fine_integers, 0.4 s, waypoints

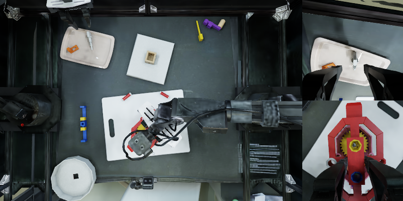R -72 -12 148, -36 30 -88, 73 68 -6, 28. L 338 264 70, -31 -5 -95, 14 -99 1, 42. Camera 15 -8 701, 3 -1 -100, 0 -100 1
-7196,-1166,14766,-10899,-24350,-1857,2789,33767,26382,7043,30659,2121,-4869,4202

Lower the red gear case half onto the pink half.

-7370,-1470,14263,-10909,-24416,-1701,0,33767,26408,7064,30651,2135,-4741,4280
